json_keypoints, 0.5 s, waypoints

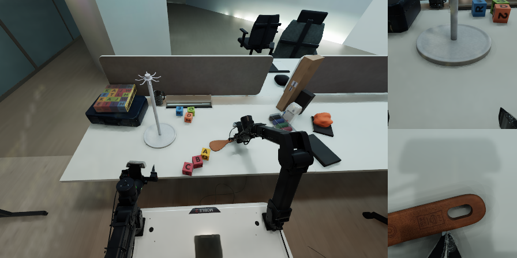R 447 -248 15, 42 5 -91, 13 -99 1, 0. L 239 289 95, 96 -8 -28, -9 -100 -2, 88. Camera -123 72 783, 66 -4 -75, -4 -100 2
{"right": {"points": [397.2, -253.7, 124.0, 445.8, -238.1, 14.9, 448.3, -257.9, 15.0]}, "left": {"points": [124.2, 298.6, 128.3, 234.4, 235.5, 93.7, 243.8, 342.9, 96.1]}}

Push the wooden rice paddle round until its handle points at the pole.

{"right": {"points": [460.1, -223.3, 123.1, 507.9, -206.4, 13.9, 510.9, -226.1, 14.0]}}
